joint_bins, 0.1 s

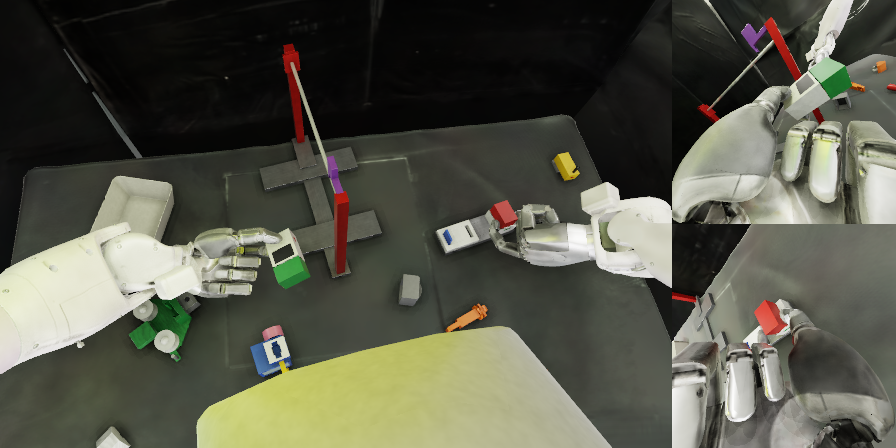R joints 73 -68 -16 73 130 -48 -33, 464 -345 59, 85 18 -49, 20 -98 -1, 36, tips -52 -72 200, -48 -117 199, -27 -77 97, -7 -79 92, 11 -86 82. L joints 100 -40 -50 79 54 33 -29, 432 73 179, -12 -95 27, -16 -25 -95, 25, tips -47 77 195, -48 112 195, -27 78 98, -5 80 94, 13 86 84. Camera 171 32 800, 41 -7 -91, -17 -99 0

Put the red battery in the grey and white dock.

133 119 129 140 132 125 138 128 127 130 128 127 126 129 128 128 128 128 128 128 128 128 128 128 128 128 128 128 128 128 0 128 128 128 128 128 128 128 128 128 128 128 128 128 128 128
